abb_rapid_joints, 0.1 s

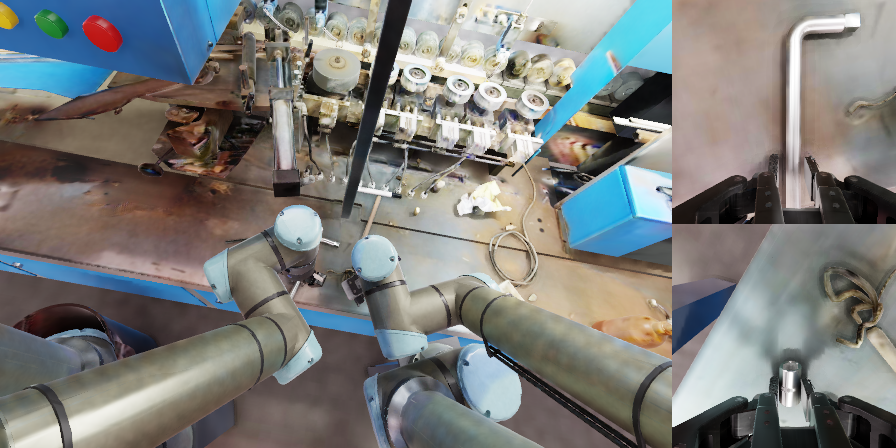R joints 95 -100 158 -152 -110 79, 242 -242 22, 9 -33 -94, 96 27 0, 23. L joints 23 -80 132 -142 -90 147, 284 -21 22, 1 0 -100, -55 -84 -1, 26. Camera 70 1 768, 42 -18 -89, -19 -98 10
T_ROB_R: MoveAbsJ [94.8,-100.2,157.9,-151.6,-110.2,79.4], vmax, fine, tool0;
T_ROB_R: g_MoveTo 23.0;
T_ROB_L: MoveAbsJ [22.7,-80.5,132.2,-141.9,-89.6,146.6], vmax, fine, tool0;
T_ROB_L: g_MoveTo 26.5;

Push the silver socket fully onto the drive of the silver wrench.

T_ROB_R: g_MoveTo 0.0;
T_ROB_L: MoveAbsJ [22.7,-80.4,132.2,-142.0,-89.6,146.6], vmax, fine, tool0;
T_ROB_L: g_MoveTo 26.3;
